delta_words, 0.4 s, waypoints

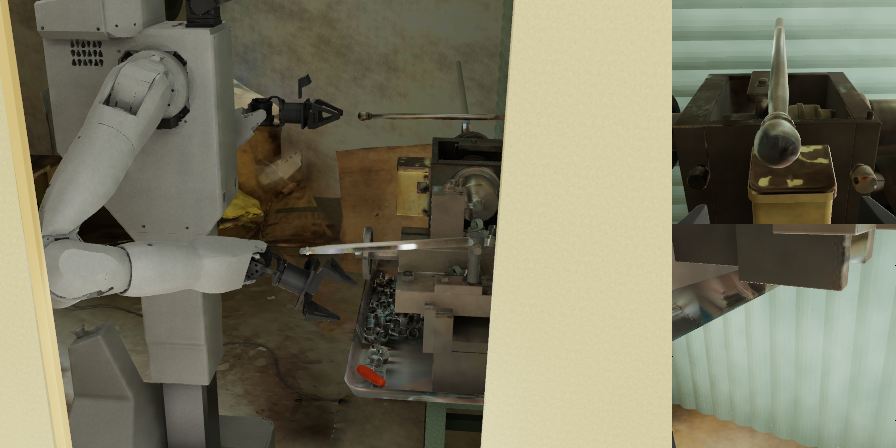R 15 754 1583, 91 40 -8, 40 -92 -5, 89. L 3 468 2145, 99 0 -15, -15 -1 -99, 59. Camera 986, 0 34 94, 100 0 0

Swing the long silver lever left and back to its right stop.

L right 70 down 2 near 9 tipaway 0 open 1
